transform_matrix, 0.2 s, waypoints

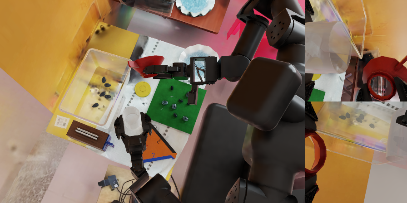R 428 -138 210, 93 25 -28, 21 28 94, 73. L 442 6 109, 45 -87 -21, -89 -46 0, 71. Camera 252 300 1317, 10 -29 -95, -95 -32 0
right matrix: -0.315 0.208 0.926 0.428 0.926 0.280 0.253 -0.138 -0.206 0.937 -0.281 0.210; gripper: 0.073
left matrix: 0.094 -0.888 0.449 0.442 -0.189 -0.459 -0.868 0.006 0.977 -0.003 -0.211 0.109; gripper: 0.071

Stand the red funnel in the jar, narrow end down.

right matrix: -0.343 0.129 0.931 0.428 0.869 0.420 0.262 -0.119 -0.357 0.899 -0.256 0.211; gripper: 0.032
left matrix: 0.095 -0.888 0.450 0.442 -0.190 -0.460 -0.867 0.006 0.977 -0.003 -0.212 0.109; gripper: 0.029
